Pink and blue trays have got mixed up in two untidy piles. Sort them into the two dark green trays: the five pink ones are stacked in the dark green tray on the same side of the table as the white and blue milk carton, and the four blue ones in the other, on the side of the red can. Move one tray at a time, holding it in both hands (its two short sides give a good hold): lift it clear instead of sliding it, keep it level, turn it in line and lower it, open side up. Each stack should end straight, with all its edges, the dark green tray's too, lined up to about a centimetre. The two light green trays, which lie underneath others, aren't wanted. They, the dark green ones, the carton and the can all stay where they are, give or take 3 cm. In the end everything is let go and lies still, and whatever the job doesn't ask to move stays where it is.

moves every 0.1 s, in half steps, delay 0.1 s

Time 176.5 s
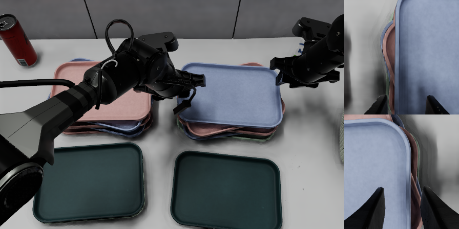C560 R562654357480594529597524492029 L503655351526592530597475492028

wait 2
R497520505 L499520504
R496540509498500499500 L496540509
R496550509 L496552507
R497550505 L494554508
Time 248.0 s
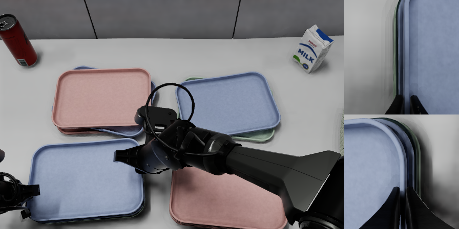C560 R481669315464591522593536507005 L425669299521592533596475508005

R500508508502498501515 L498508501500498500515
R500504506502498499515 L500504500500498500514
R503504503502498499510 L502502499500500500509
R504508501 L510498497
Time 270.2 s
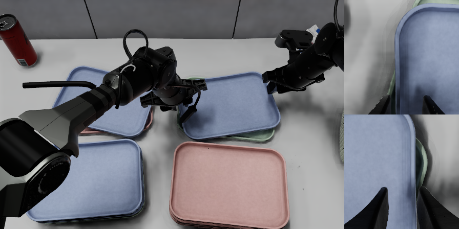C560 R560667361474594522596523516023 L503668352521595522596476515023

R501526502 L501524502
R498522501 L501526502
R498520501 L500530500
R498520501 L498532501
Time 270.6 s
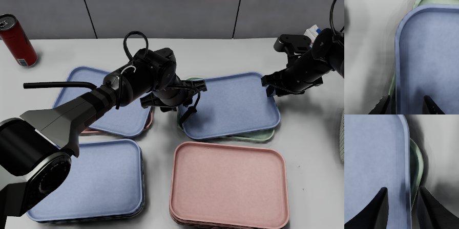C560 R560671361475594522596522515023 L503670352521595522596475515023

R498522501 L499534498
R496522501 L499534498
R496516501 L500526500
R496510501 L500520500
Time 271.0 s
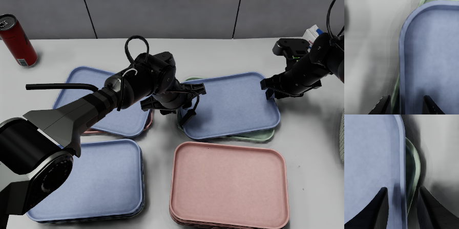C560 R561674361475594522596522516023 L503673352521595522596475515023

R496504501 L500514500
R496502501 L499514498
R496502499 L500512500
R494502500 L500512500
R494502500 L500512500
R494502500 L500512500
R494502500 L499512498
R494502500 L499510498
R496502501 L499508498
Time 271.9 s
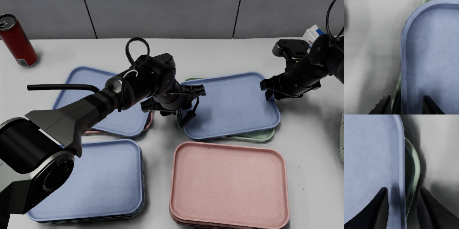C560 R560674361475594522596522516023 L503674352521595522596475515023

L500506500
L502506499
L500506500
L500504500
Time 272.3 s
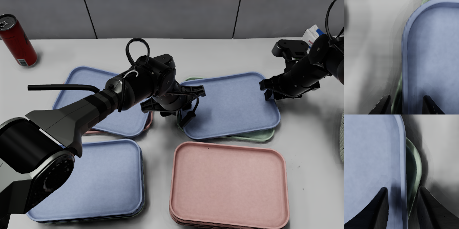C560 R560675361474594522596523515023 L503675352521595522596475515023

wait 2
R498500501 L502508499
R498504501 L502512499
R498502501501502502494 L500510500498498501494
R498502501500502500494 L499508498498498501494
R500502500500500500489 L499504498498498501489
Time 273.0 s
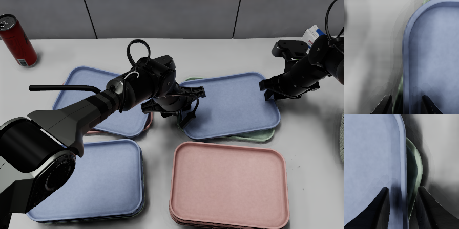C560 R560675361474594522596523515020 L503676352521595521596475515019

R500502500500500500490 L500500500500500500490
R500502500500500500492 L500500500500500500492
R500500500500500500495 L500500500500500500495
R500500500500500500495 L500500500500498500495
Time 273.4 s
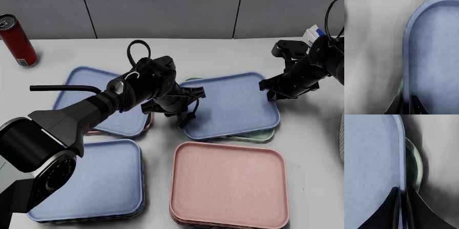C560 R560675361474594522596524515005 L503676352521595521596475515005

L500500500500498500495
hold
L500500500500500500504
R500478500500500500504 L498480501
R499458498 L498458501
R484432496 L483434499
R470410498 L470412496
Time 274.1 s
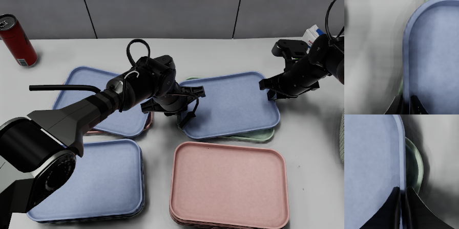C560 R560674361473594522596524515004 L503675352521596521596476515005

R438398493 L435404492
R408400485 L406406485
R401426474500504500500 L398432479500504500500
R406450469 L405454475
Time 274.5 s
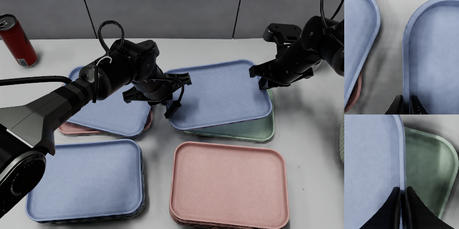C560 R549660360473594522596524515004 L493661351521595521596475515005

R420468469 L418472476
R425478465 L423484472500502500500
R427484463501504498500 L423488472
R424486461504504499500 L423490470502504499500
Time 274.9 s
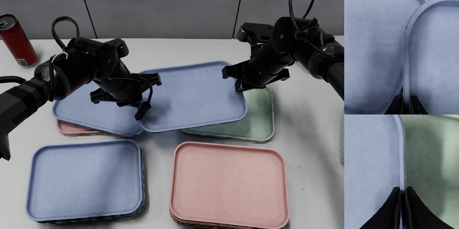C560 R535657355473594521596525513004 L478657347521596520596476515005

R444488472504504499500 L444492479
R447488469 L445492476
R443486462503504497500 L441492469504502499500
R433486457503504497500 L431492462504504499500
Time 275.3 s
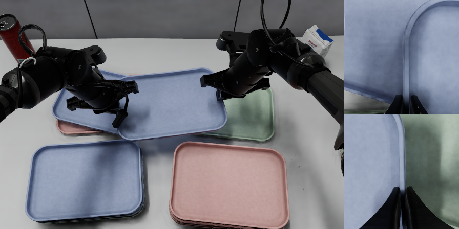C560 R524657350473594521596525511004 L467657342521596519596476513005

R449488467 L449490473
R450488464 L450492471
R448490457 L446492465
R439490449504504499500 L437492456502504501500
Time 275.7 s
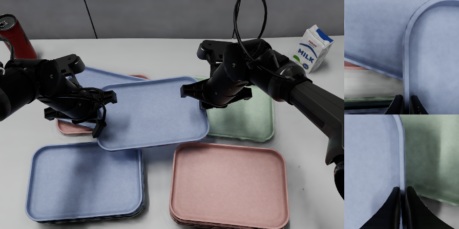C560 R514656343474594521597524510004 L457657337522596519596475512005

R453490461 L451492468
R453490459 L453492466
R451490454 L449492459
R442490444 L439494449502504499500
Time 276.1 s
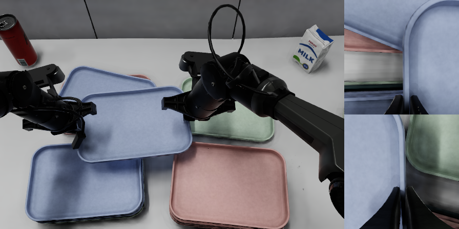C560 R505656336475594522597524509004 L448657330522596519596476511005

R457490458 L455494461
R458492456504502499500 L457496460
R454494449 L451496454
R445496441 L444498443
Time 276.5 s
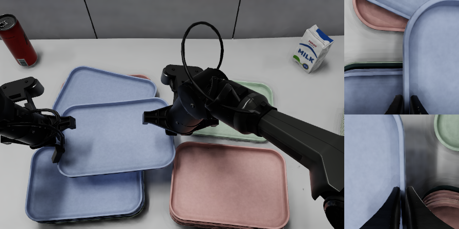C560 R497656328475594522597524508004 L440657323522596519596476510005

R458496456 L459498458
R463500459 L464502461
R466504460 L464504462
R466506460 L466506460
